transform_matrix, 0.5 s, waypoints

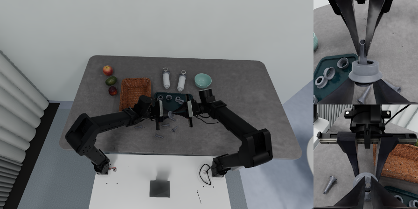R 255 -71 186, 3 91 -41, 95 10 29, 6. L 263 -42 150, 22 -87 -44, -95 -8 -31, 20. Camera -185 22 953, 54 0 -84, 2 -100 1
right matrix: -0.306 0.952 0.034 0.255 0.399 0.095 0.912 -0.071 0.864 0.292 -0.409 0.186; gripper: 0.006
left matrix: -0.237 -0.947 0.216 0.263 -0.487 -0.077 -0.870 -0.042 0.840 -0.312 -0.443 0.150; gripper: 0.020

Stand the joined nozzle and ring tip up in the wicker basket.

right gripper: 0.000
left matrix: -0.237 -0.947 0.217 0.264 -0.487 -0.077 -0.870 -0.042 0.840 -0.312 -0.443 0.150; gripper: 0.034
